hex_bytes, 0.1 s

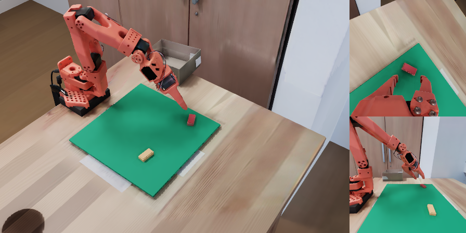R 11 608 658, 54 83 -14, 23 -31 -92, 33. Camera 671, 0 71 71, 100 1 0

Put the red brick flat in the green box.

80681280C8437A0724B88
